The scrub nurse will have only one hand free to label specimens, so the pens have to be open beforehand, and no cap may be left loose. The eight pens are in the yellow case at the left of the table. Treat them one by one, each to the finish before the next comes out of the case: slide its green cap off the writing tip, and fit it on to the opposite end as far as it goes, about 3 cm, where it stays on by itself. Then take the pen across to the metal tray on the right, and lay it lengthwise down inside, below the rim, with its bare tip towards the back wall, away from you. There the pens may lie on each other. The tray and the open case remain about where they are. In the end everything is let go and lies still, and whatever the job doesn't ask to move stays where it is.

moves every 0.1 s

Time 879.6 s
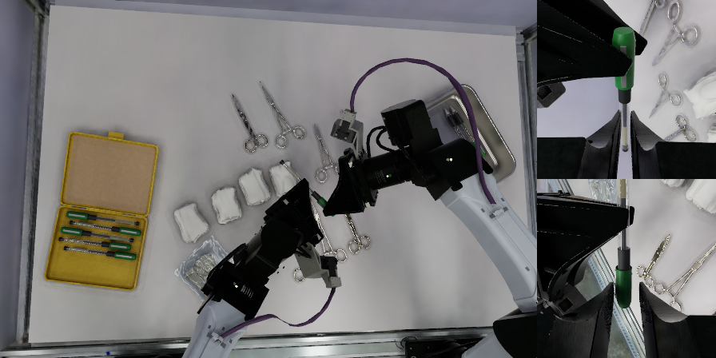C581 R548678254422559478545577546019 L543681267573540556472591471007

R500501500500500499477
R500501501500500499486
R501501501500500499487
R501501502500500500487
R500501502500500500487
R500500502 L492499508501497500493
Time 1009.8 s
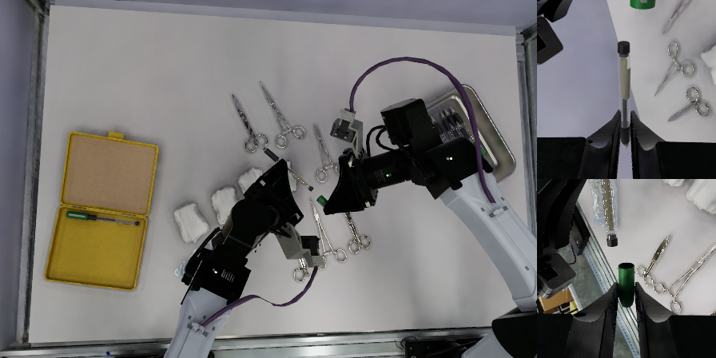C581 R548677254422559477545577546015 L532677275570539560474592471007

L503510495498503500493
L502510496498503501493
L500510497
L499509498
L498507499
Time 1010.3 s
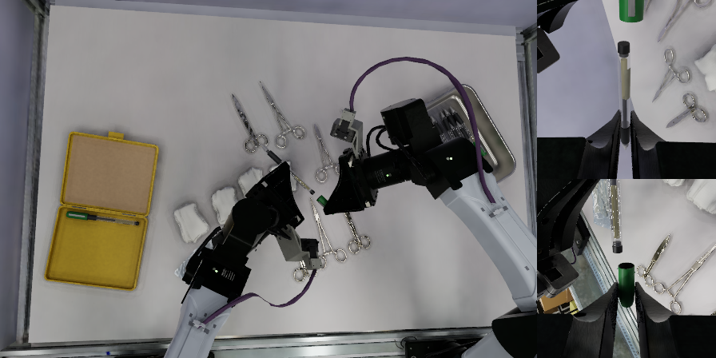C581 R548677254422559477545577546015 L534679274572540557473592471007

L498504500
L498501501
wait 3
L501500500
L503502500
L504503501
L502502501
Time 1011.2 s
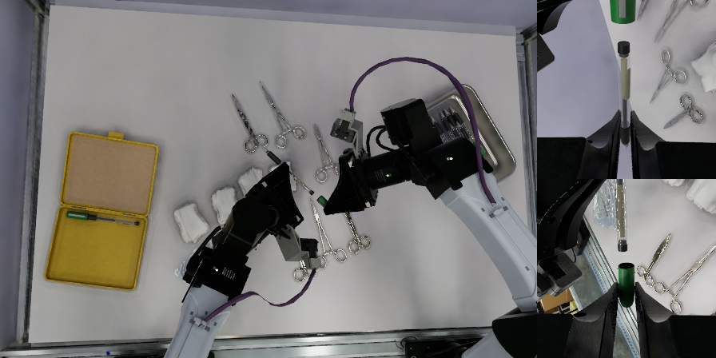C581 R548677254422559477545577546015 L534681274572540557472591470007

L502501501
L502499500
L502498500
L502499500
hold
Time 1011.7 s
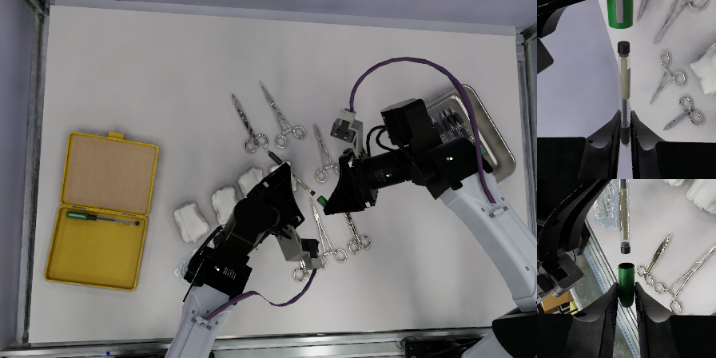C581 R548677254422559477545577546015 L534681274572540557472591470007

hold
hold
hold
hold
hold
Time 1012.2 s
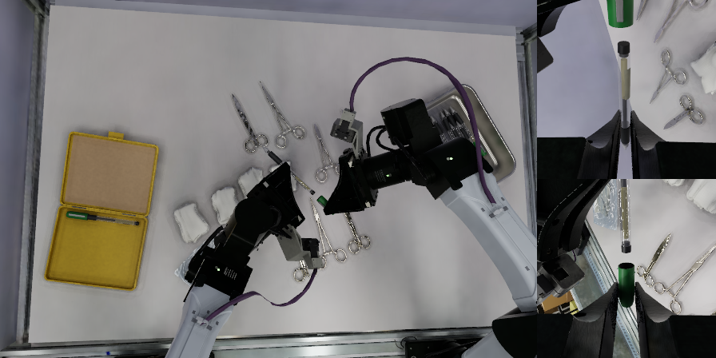C581 R548677254422559477545577546015 L534681274571540558472591470007

hold
L506499496500502499493
L513499491500504499493
L516499489500505499493
L516500488500505499493
R498499503501500501490 L518500484498506499493
R496498505502500502490 L522501478497507498493
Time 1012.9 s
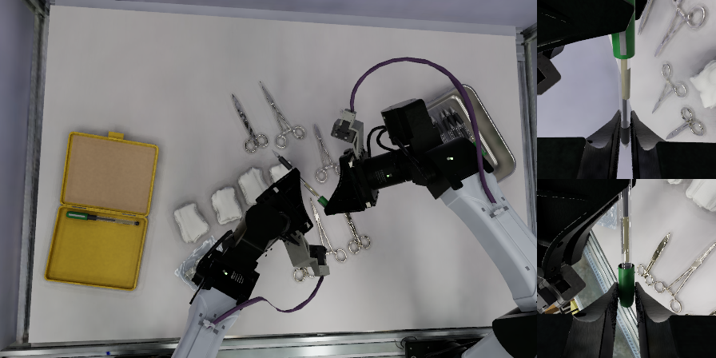C581 R549677254423559477546577545014 L539681271574540554471591472007

R494497509504500504490 L528500470496510497493
R491496512506500506490 L531500465496512496493
R490495512506500506490 L524499470496511496493
R488494514507500508490 L525498469496513496493
R486492517508500509490 L528496466496516496493
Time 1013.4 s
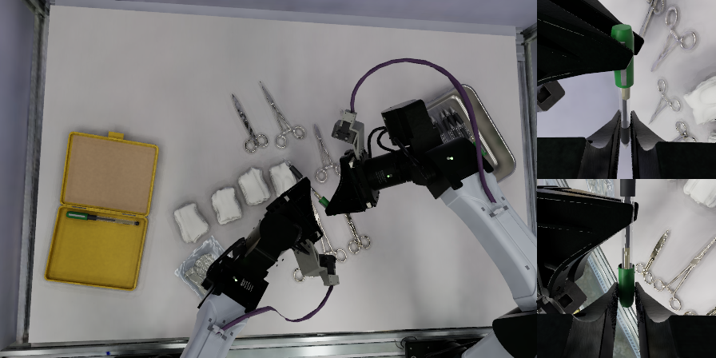C581 R549678254423560477547576545014 L544682267575540552472591471007

R485492519509500509490 L530496463496518495493
R485491519510499510490 L529495464496518495494
R484491520510499510490 L531495461496519495493
R484490521511499511490 L533495459496520495494
R483490522511499511490 L534495457495521495493
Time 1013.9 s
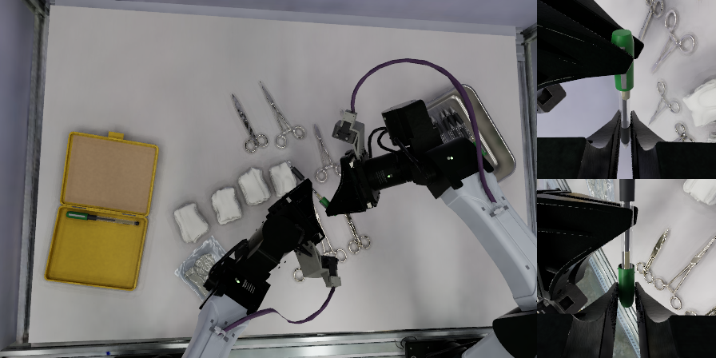C581 R550678253424560477547577544015 L545682266575540552472591470007

R482490523512499511490 L536495455495522494493
R481489524513499512490 L537495453495524494493
R480489525513499512490 L539495451495525494493
R480489526513499513490 L539495450495525494493
R480489526514499513490 L539494450495525494494
R480489526514499513490 L539494450495525494493
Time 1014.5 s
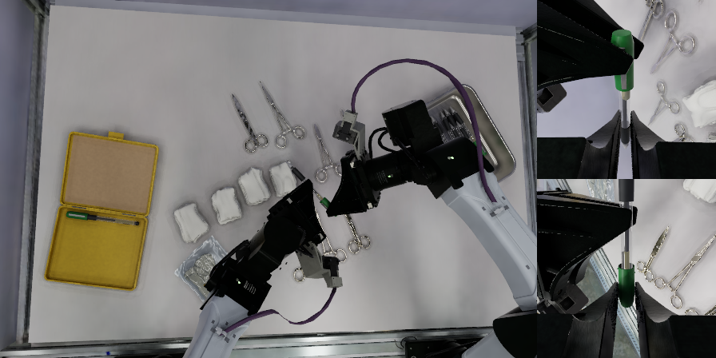C581 R550678253424560476547577543015 L545682266575541552472591470007

R480489526514499513490 L538495451495525494493
R479489526514499513490 L538494451495525494494
R479488527514499513490 L538494451495525494494
R479488527514499513490 L538494451495525494494
R479488527514499513490 L538494451495525494493
R479488527514499513490 L538494451495525494494
R482490522512499511490 L528494463496519495493
R486491517509499508490 L517494474498513496493
R487492515509499508490 L513494478498511497493
R490493510506499505490 L504495489499505498494
R493495506504499503490 L494495500501499500494
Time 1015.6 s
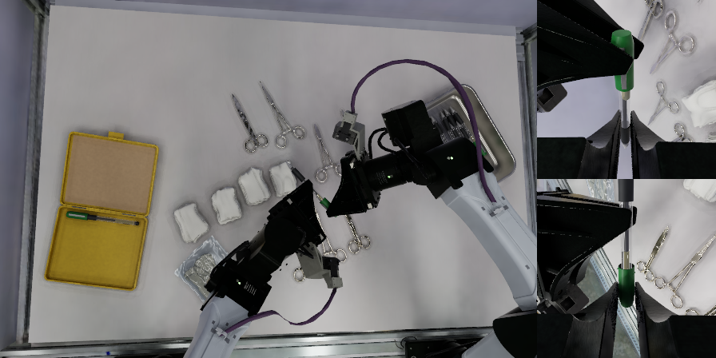C581 R550678253424560476547577543015 L545682266575540553472591470007

R494496504503499502490 L490495503501497500493
R494496504503499502490 L491495503501497500519
R494496504503499503490 L491495502501498500519
R494496504503499502490 L493495501501498500517
R494496504503499502490 L494495500
R494496504503499502490 L494495500
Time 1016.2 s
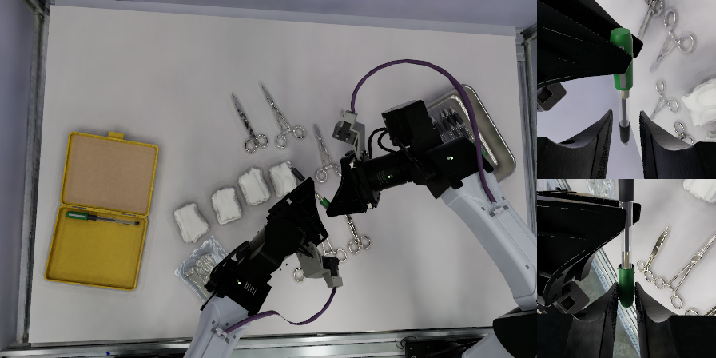C581 R550678253424560476547577543014 L545682266574541553472591470024

R494496504503499502490 L494494500
R495496504503499502490 L495494500
R503496507503499502490 L485488493
R513497509 L474486485
R516498509 L473489483
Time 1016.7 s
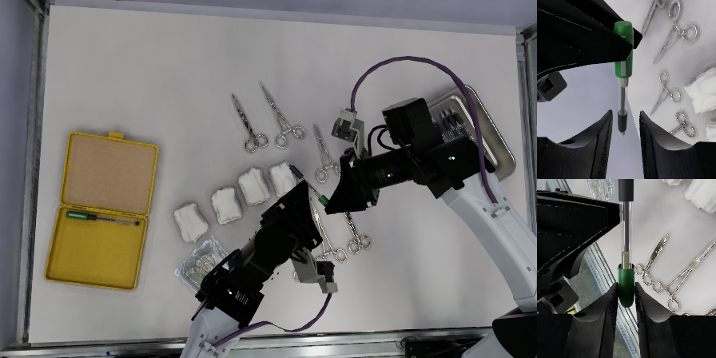C581 R549677255423560478545575548015 L540677264573538556474592472024

R523502507499501499490 L472487479
R528504507498503497490 L474491477498503502500
R526506504497503497490 L477499478496503503500
R529506504498503495490 L486504484479495491500
R532506504499504493490 L497509490462486478500
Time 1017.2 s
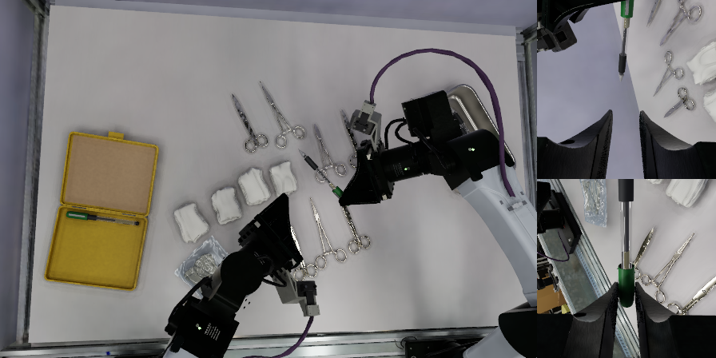C581 R555676258423560481546574549015 L531669258573535559478593472024

R536505505500504491490 L501515494445477467500
R540504506502505490490 L504508498438471459500
R541502505503505490490 L505503500436468455500
R541501505503505489490 L506505499433467454500
R541502503503505489490 L506507497432467453500
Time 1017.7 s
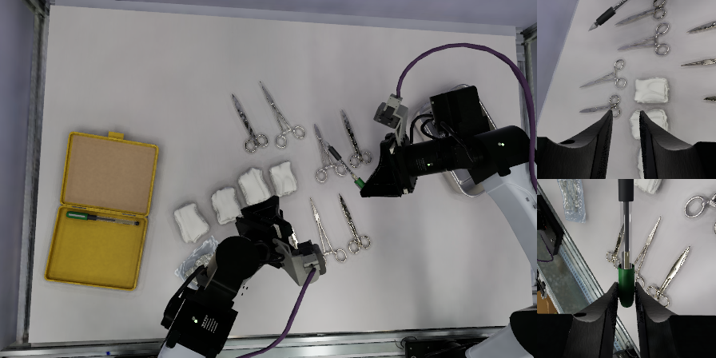C581 R567677263427567489554567551014 L529672257569539560539550423024

R542506501502505488490 L507505496431467453500
R542507501501506488490 L508502496432467452500
R543508499501506488490 L509500496432467452500
R543509498501506488490 L510498496433467451500
R543510498501505488490 L511497497433467451500
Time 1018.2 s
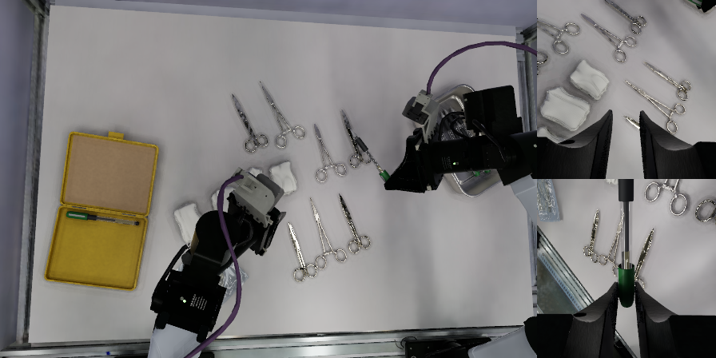C581 R579676266433575500563557553015 L529674257567545559575460447024

R543510498501505488490 L511495498434467451500
R543510499501505488490 L510494500435466451500
R539510497500505489490 L494497501450473467500
R536509496500504490490 L477503500463480482500
R533509495499504490490 L463507500473488496500
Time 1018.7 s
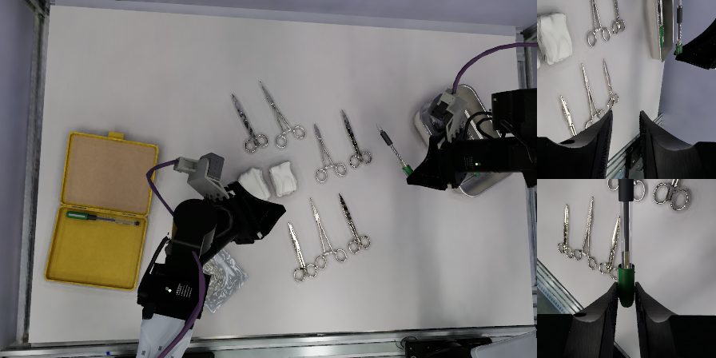C581 R590677269440580507570548553015 L527672258566549557555417508024

R525509494498503492490 L472506497482494500500
R526509494498503492490 L472501495485497503500
R528509494499503492490 L470499494487497505500
R530509494499504492490 L466499496487497506500
R534508494500504491490 L460502496487495508500
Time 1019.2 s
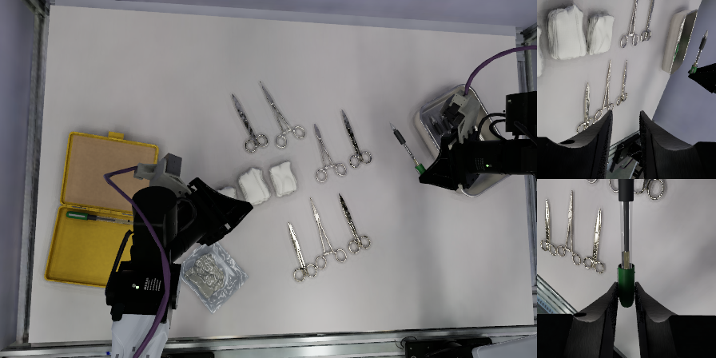C581 R597677270446584512575540553014 L511675258556564553554424535024

R535508496501505491490 L460505494485496509500
R531508497500504491490 L468507493486497508500
R533509498501504491490 L464510494484495509500
R535509500502504490490 L462514493482493510500
R530509499501503492490 L468514494484494509500
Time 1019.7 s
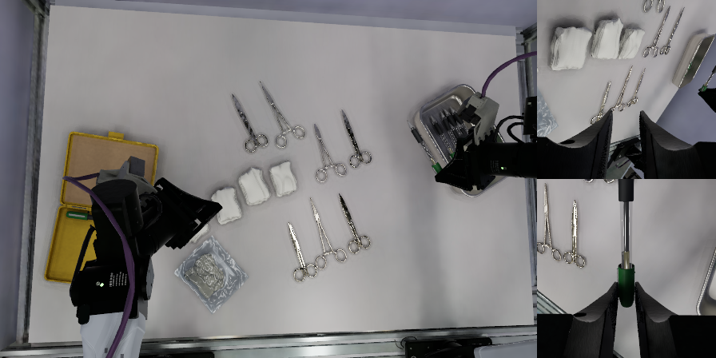C581 R605678271452586516579533552014 L498676257546574549555433551024

R533508499502504491490 L464514495484493510500
R535509500502503491490 L462514494483492511500
R529509499501503492490 L469512496486494509500
R533509500502503491490 L465513496485491510500
R534510500502503490490 L463514494484490510500
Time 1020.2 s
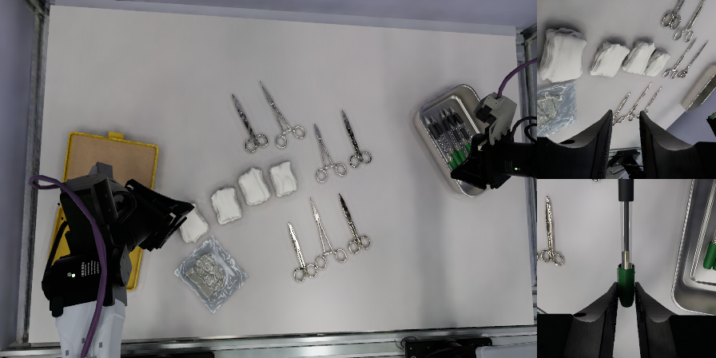C581 R614678272460589523582524552015 L484680256531586541552449569024

R529510498502503492490 L469511495486492509500
R532510499502504491490 L464513496485490510500
R534510499502504491490 L462514495484489511500
R529509500502503492490 L468512496487491509500
R532510500502503491490 L463514496486489509500
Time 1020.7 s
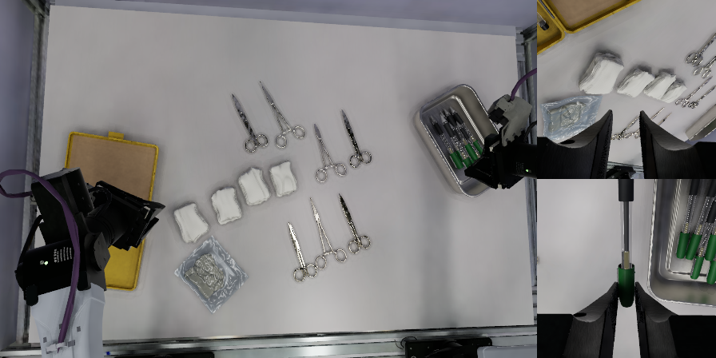C581 R623680274466590528584515552014 L471683255515593532546464581024

R534511499502503491490 L462516495486488510500
R529511499501502492490 L467513496487489508500
R532512499502503492490 L463516496487487510500
R532512500502502491490 L461518496487486511500
R529513498501502492490 L464516496488488510500
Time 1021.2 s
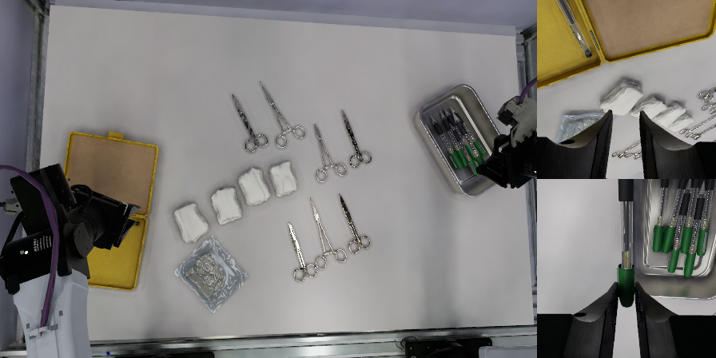C581 R630681275472590532585508552015 L460688254503597524537477590024

R530513499501503493490 L461520497488487510500
R530514499500503494490 L461522497489487510500
R529516498500502495490 L461523497490487511500
R525517498499502495490 L467525499492489510500
R520520497498502496490 L474523501494491509500
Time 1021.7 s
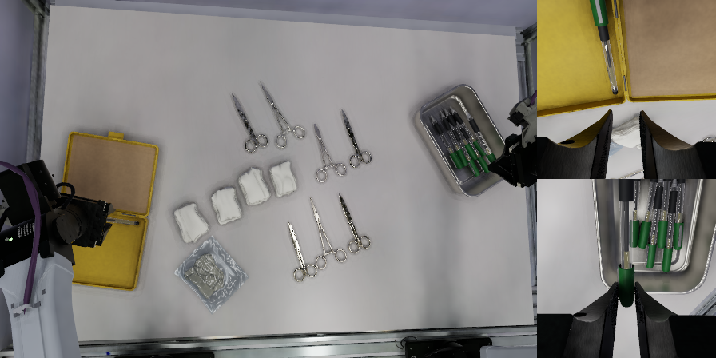C581 R638683277477590537586501552014 L446695253488598513524490597024

R516521496497502497490 L481523501495493507500
R514521495496502498490 L485524498494494505500
R514521495496503498490 L488524495494495503500
R513521495496503499490 L489522494494496503500
R512522494495503499490 L491520494494497502500
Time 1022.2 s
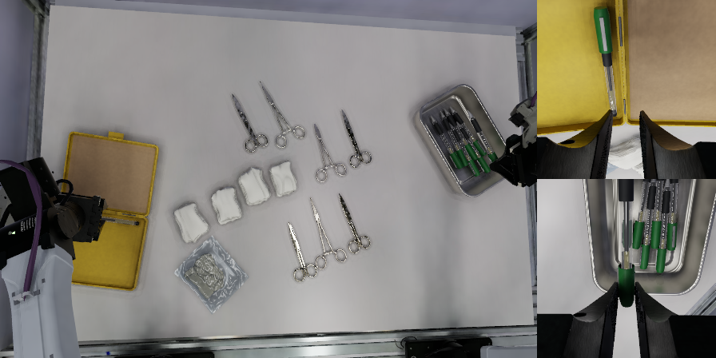C581 R639684278477590538585499552014 L442700254483598511519492598024

R512522494495503499490 L491519494494497502500
R512522494495503499490 L492520493493497502500
R511523494494503499490 L493520492493497502500
R510523493494503500490 L495517492493498501500
R509522493494503500490 L496514492494498501500
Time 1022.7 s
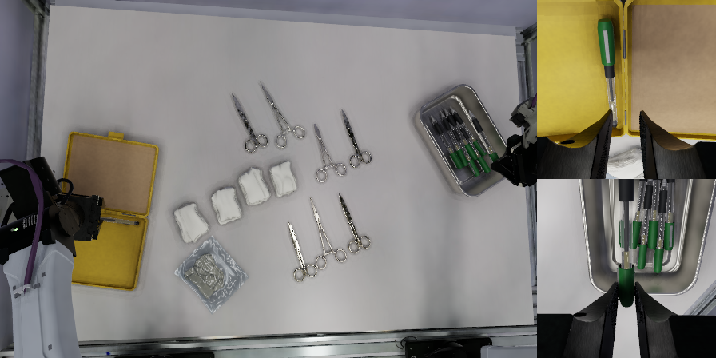C581 R640684278478589539585498552014 L440703254480598510517493598024

R509522493494503500490 L497512493494499501500
R509522493494503500490 L497512492494499500500
R508522493494503500490 L498512492494499500500
R507520493494502500490 L498512492494499500500
R505514495496502499490 L498510492495500500500
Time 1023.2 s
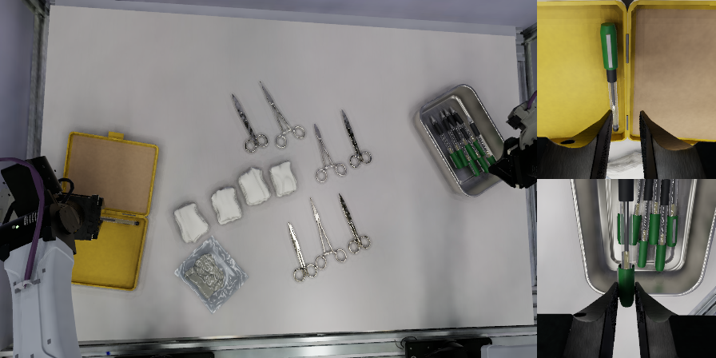C581 R642689277478591535586501550014 L439704254480598508516496599024

R503505498 L499506494496500500500
L500502495
R500497501 L500500497
R500497501 L501500498
R499497501 L501500498
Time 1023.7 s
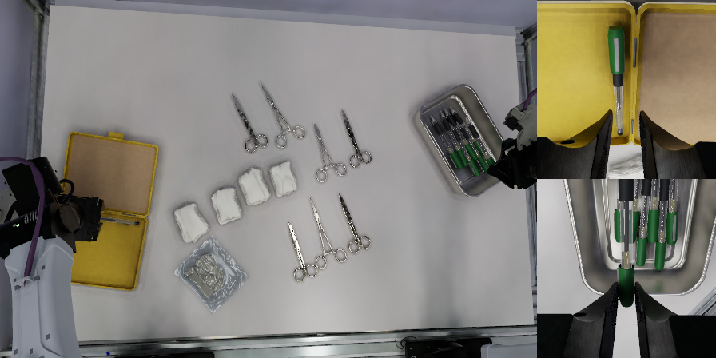C581 R643691276480592534587501550014 L439706253479598505515498599024

R499497501
R499497501
R499497501
R499497501
R499497501
R499497501
R499497501
R500497500
R500497500
R500497500
R499497500
R500498500
R500498501
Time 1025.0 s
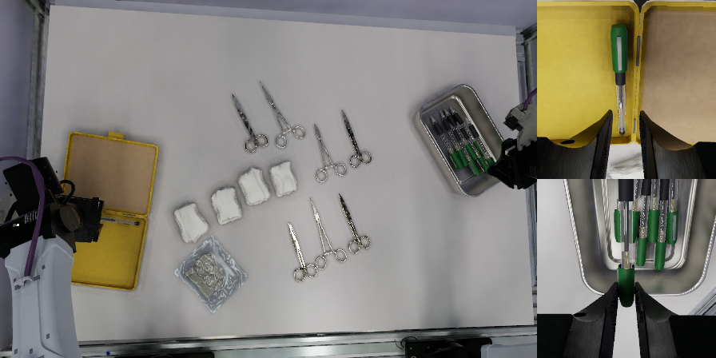C581 R643691276480592534587501550014 L439706252480598504516499599024

R501512502 L501507499498500499490
R502524503 L502514497496500498490
R502527503 L502515497496500498492
R502533501 L502515496496500498500
R501534502 L502512497497500498500
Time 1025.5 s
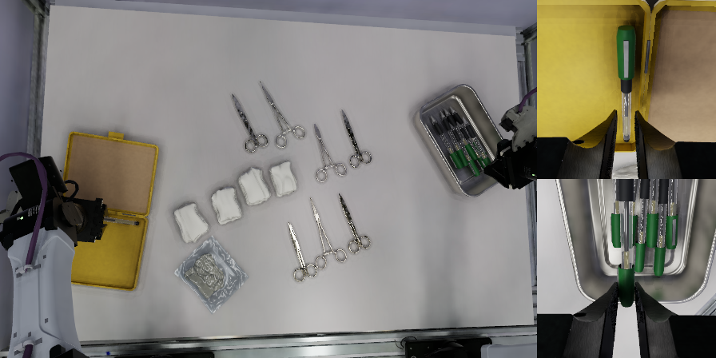C581 R643694277480591537587499550014 L440710251482598499516504599015

R501536501 L502511497497500498500
R501536500 L502511497497500498500
R501534499497499501490 L502509498497500498500
R501530499497499501490 L502508498
R501528498497499501490 L502510497497500499500
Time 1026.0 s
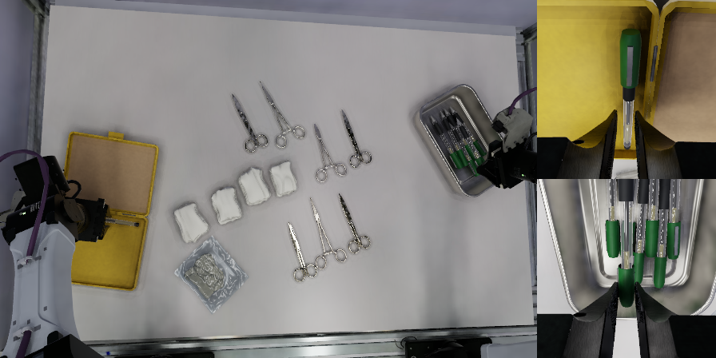C581 R643700278480591537587498550014 L440714250484599496516507599015

R500528497497499501490 L502509496497500499500
R500528496497500501490 L502506497
R500528496496500502490 L502506497
R500526496496499502490 L502506497
R500524496496499502490 L502506497
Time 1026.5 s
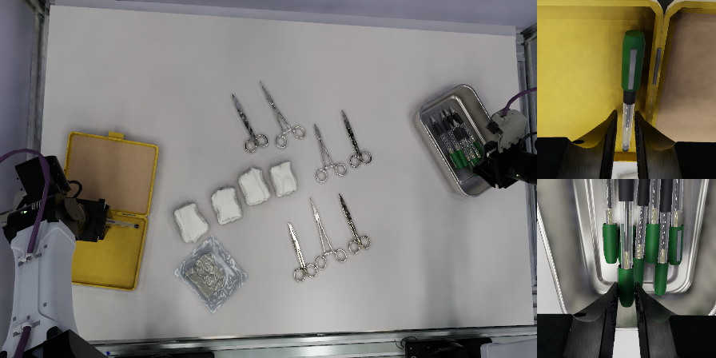C581 R643704278480591537587498550014 L440714249484599495516507598015

R500521495497499501490 L502506497
R500518495497500501490 L502506497
R499518494497499501490 L501506497
R499517495497499502490 L502506497
R499517495497499501490 L502506498
